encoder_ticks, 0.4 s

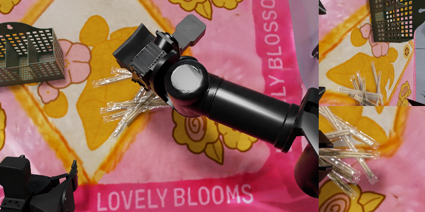R joints -73 -15 90 -76 -161 -17 -84, 526 -17 66, 9 -8 -99, -69 -73 0, 26. L joints 25 11 14 -160 32 83 8, 354 229 93, 78 -13 -61, -13 -99 3, 105. Camera 206 -1 952, 29 -1 -96, -3 -100 0
1216,1880,3071,1179,211,1855,1097,26,2337,2175,2211,231,2410,2995,2138,105

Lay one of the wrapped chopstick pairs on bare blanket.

1217,1901,3067,1214,203,1853,1099,26,2337,2175,2211,231,2410,2995,2138,105
